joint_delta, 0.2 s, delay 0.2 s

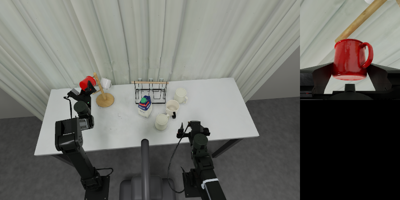R joints 5 32 12 0 5 2, 272 -251 243, 94 0 -34, 0 100 0, 83. L joints 10 112 50 72 5 -45, 521 341 297, 99 9 14, 4 69 -72, 68. Camera -100 -9 1111, 53 -3 -85, -4 -100 1

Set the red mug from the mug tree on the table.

R500500500500500500501 L520453460496525493459
